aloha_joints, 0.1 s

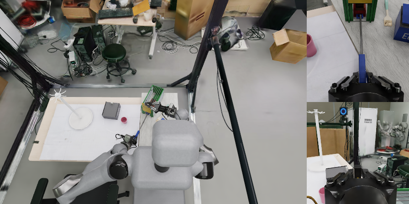R joints -48 69 5 107 18 -25 -38, 482 108 227, 40 90 -17, 91 -40 0, 17. L joints 107 -30 -23 -138 -51 31 -24, 279 191 29, 57 -26 -78, -40 -91 1, 16. Camera -105 30 1365, 47 1 -88, 1 -100 -1
[1.872, -0.530, -0.397, -2.402, -0.886, 0.543, -0.411, 0.18, -0.841, 1.204, 0.084, 1.865, 0.317, -0.442, -0.661, 0.19]

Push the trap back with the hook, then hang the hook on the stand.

[1.697, -0.575, -0.303, -2.371, -0.907, 0.631, -0.427, 0.00, -0.841, 1.204, 0.084, 1.865, 0.317, -0.442, -0.661, 0.06]
